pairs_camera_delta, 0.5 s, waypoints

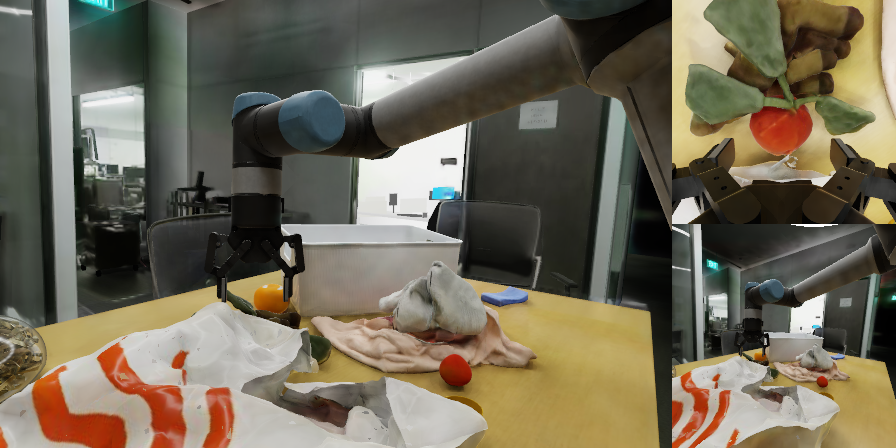R -123 112 654, -2 100 0, 98 2 19, 85. Camera 301, 4 -99 -12

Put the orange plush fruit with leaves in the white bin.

position x=-6 y=+65 z=+0 rotation rx=-0.2 ry=+0.0 rz=+0.3 grip=+1
